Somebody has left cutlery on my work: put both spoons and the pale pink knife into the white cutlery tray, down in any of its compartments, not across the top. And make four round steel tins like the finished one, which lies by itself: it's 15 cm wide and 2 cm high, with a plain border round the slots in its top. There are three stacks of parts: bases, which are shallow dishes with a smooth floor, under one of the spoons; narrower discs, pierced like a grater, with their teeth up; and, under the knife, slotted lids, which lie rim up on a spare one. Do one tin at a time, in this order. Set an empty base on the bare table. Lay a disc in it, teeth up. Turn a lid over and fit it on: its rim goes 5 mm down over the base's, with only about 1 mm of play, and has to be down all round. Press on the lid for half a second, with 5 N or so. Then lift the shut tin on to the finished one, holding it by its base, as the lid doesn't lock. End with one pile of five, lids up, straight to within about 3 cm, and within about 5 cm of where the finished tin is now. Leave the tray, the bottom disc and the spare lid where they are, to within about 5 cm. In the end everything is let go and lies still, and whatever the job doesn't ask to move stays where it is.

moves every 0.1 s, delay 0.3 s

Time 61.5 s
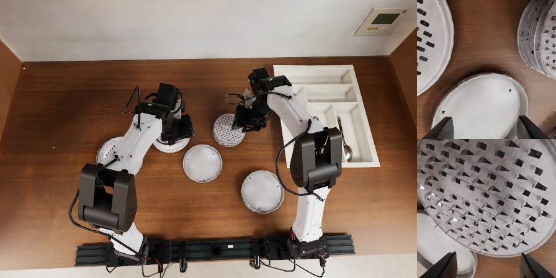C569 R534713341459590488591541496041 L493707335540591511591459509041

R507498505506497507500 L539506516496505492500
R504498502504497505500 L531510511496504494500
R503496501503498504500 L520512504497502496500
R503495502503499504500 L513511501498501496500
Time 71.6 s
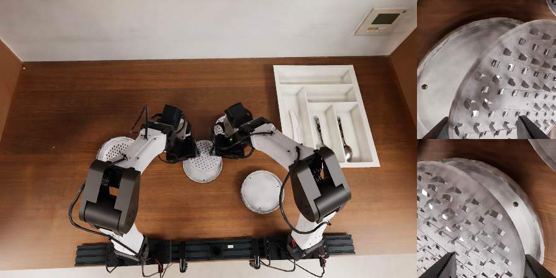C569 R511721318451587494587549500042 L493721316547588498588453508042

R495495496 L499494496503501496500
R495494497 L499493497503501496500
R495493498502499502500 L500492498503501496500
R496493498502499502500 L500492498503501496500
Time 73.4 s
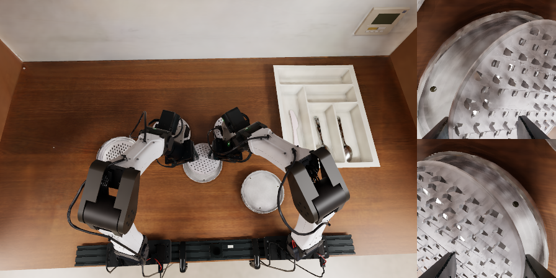C569 R510724316452588496588548501042 L492724315548588500587452507042

R494502496 L498497495501501497500
R494501497 L499497495501501497500
R495501497 L499497496501501497500
R495501497 L499497495501501497500
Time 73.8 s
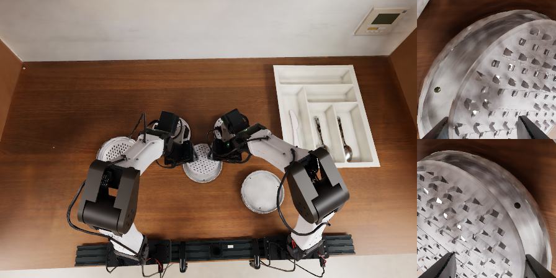C569 R509725316451587497587549501042 L491725315548588500587452507042

R495501497 L499497495501501497500
R495501497 L499497496501501497500
R495501497 L499497496501501497500
R495501497 L499497495501501497500
R495501497 L499497496501501497500
R496501497 L498497496501501497500
R497500497 L497497497501501497500
R500499498 L494496497501501497500
R504497499 L491496498501501497500
R508496499 L487494498
R512495501 L485493497
R518495503 L483492498
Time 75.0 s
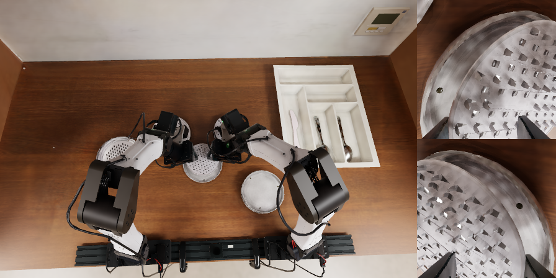C569 R508725316450587496587550501042 L490724315549587500587451507042

R524494507503501499500 L480491499
R524495508504502497500 L481492500503500501500
R526491510504503496500 L479488502504499502500
R530489511504504494500 L475484502504498504500
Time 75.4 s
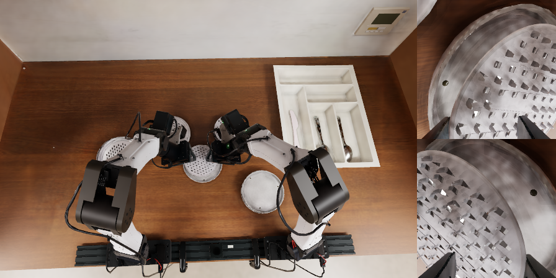C569 R508724313447584491584554503042 L489724314552585497585448506042

R529488513505504494500 L475484503504498504500
R526488516507504495500 L477485505505498504500
R523492517507504494500 L480491504504499505500
R522495518507505494500 L481495503503498505500
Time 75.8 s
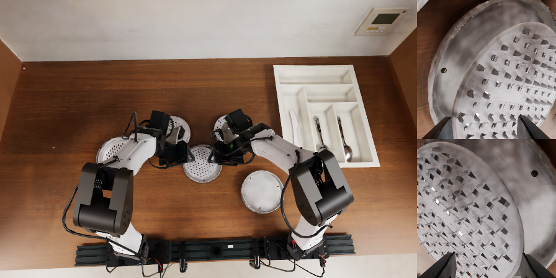C569 R510721311445583488583555502042 L488720313555584497584446506042

R521497518507505494500 L481497503503498505500
R521497518507505494500 L481498502503498506500
R521497518507505494500 L481499502503498506500
R521497518507505494500 L481499502503498506500
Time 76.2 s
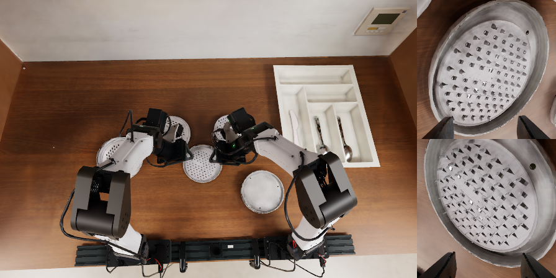C569 R510719311445583488583556503042 L487718314555583498583445505042

R518499515506504493500 L484500502502498506500
R513502510505502493500 L489502500501499505500
R509503506503502495500 L493503499500499503500
R506502505502501497500 L496502499
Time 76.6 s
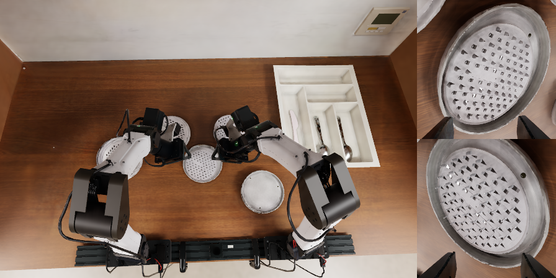C569 R513718314445583492583555502042 L484717315554584500584447505042

R503501503 L498501498
L500501497
L500501497
L501501498
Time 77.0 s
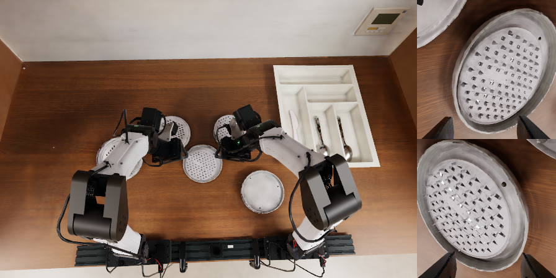C569 R516719316449586495586551503042 L483717315551586501586449505042

L501502497
L501502497
L501502497
hold
hold
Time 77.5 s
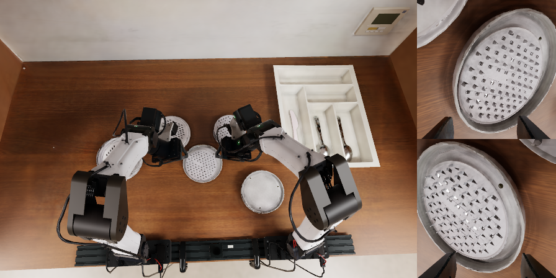C569 R516719316449586495586551503042 L482717315551586501586449505042

hold
R498497500504496501500 L493497500500500501500
R496495499509492502500 L485494500501499503500
R493490498521483504500 L467487503504499507500
R492488494530475505500 L453482506507500511500
R492489487536469503508 L440477509509501515500
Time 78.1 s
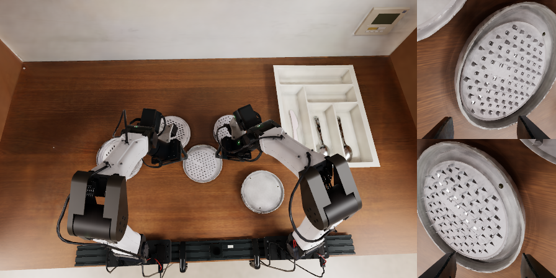C569 R515718317448586497585552506042 L481717313550586499586450507042

R490492483540465501508 L433473514511502517500
R490492482545463498505 L428471515510503519500
R490492483549462497500 L427472514508504520500
R489491483553462494500 L429474512506505519500
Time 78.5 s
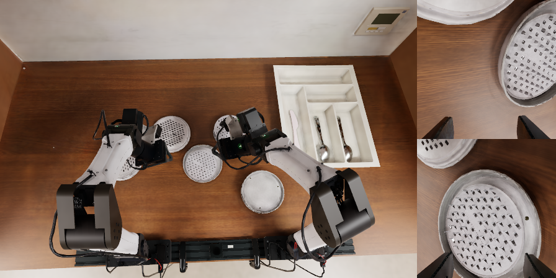C569 R511710319439577517573548548049 L464712311541591502591459511042

R489492483556463492500 L432475511504506519500
R490494483557467490500 L433477510502506518500
R491496484557470489500 L433479509499506517500
R491497484556474488500 L435484507496506516500
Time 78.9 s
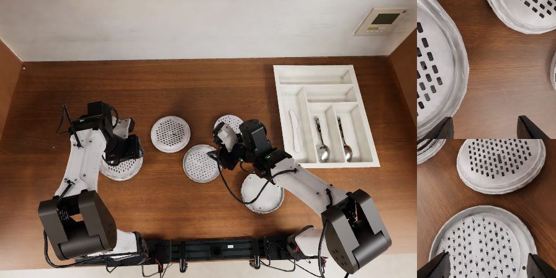C569 R506702318428560534546506588050 L442702313525597506596474511042

R491498484556477488500 L438487507495506515500
R490497484559481487500 L446489506495506513500
R489499484561484486500 L452490506495505511500
R489508485557489485500 L463494505496504509500
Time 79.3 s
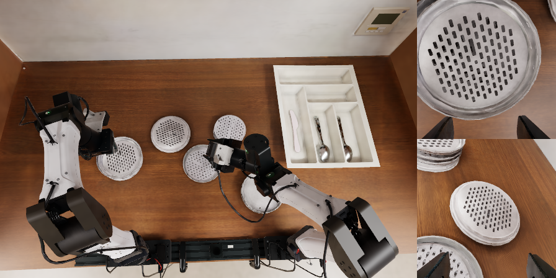C569 R501693316418535545521444580050 L423695314511599504599488509042

R490512486554492484500 L471497505497504507500
R494516488540496486500 L481500504497503505500
R496518490527498488500 L487502505498502503500
R498520492513499491500 L491504505498502502500
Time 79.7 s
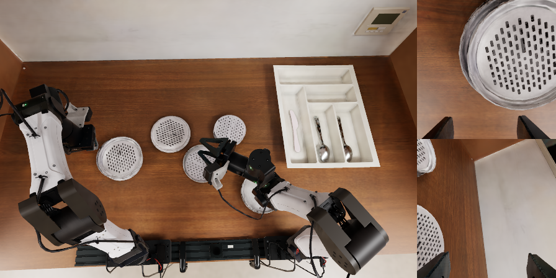C569 R496684314412504547509404526050 L412691314504600501600496507042

R499521492504500493500 L492504505
R500520493499500495500 L492504505
R501518493498500496500 L492503505
R501519494496500496500 L494503503
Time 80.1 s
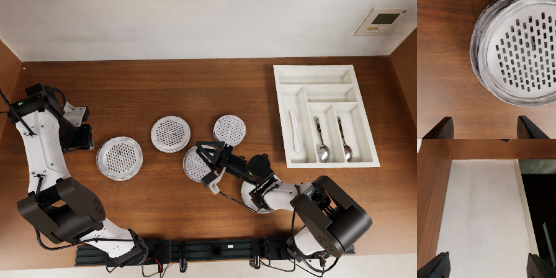C569 R495684314411498546502400500050 L411691314503600500600498506042

R501519494496500497500 L496502502
R501515495496500497500 L498500501
R501509497
R501503499
